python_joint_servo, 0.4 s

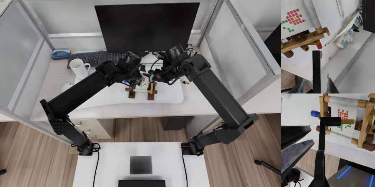R joints 33 83 97 -68 -17 33, 268 -69 253, 28 56 -78, 17 -83 -53, 8. L joints -48 92 97 -49 -6 -109, 309 -20 236, 51 -48 -72, 69 -27 67, 29. Camera -140 -10 833, 50 1 -87, 0 -100 -1
right.servo_j([0.581, 1.444, 1.687, -1.186, -0.299, 0.581])
right.gripper.move(0.008)
left.servo_j([-0.845, 1.603, 1.685, -0.856, -0.111, -1.896])
left.gripper.move(0.029)

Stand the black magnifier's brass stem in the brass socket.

right.gripper.move(0.000)
left.servo_j([-0.839, 1.646, 1.673, -0.802, -0.100, -1.889])
left.gripper.move(0.028)
